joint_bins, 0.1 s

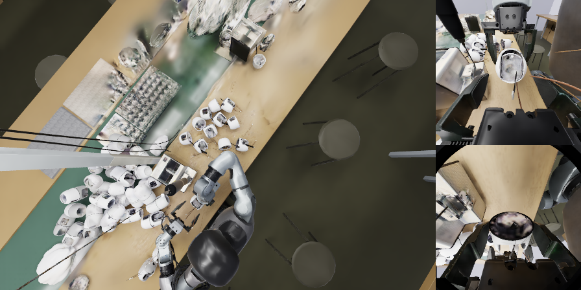R joints -91 -50 54 -34 -52 -79 36, 151 -20 138, 0 33 -95, -99 11 4, 69. L joints -14 77 -21 -31 -52 1 -56, 156 46 154, -11 -95 -29, -99 11 2, 81. Camera 202 -209 997, 5 -7 -100, -79 -61 0

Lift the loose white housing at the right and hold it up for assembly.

128 128 128 128 128 128 128 88 128 128 128 128 128 128 128 254
